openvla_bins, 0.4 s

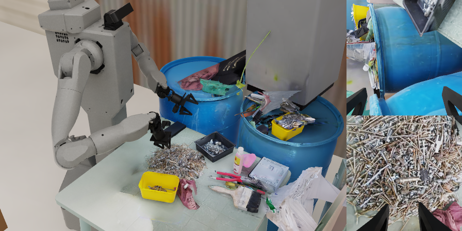R -38 167 1861, 32 69 65, 89 2 -46, 35. L 122 -42 2107, 87 49 -6, -35 69 64, 89. Camera 1317, 0 -83 -56

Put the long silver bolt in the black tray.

131 132 149 108 77 128 90 128 128 128 128 128 128 252
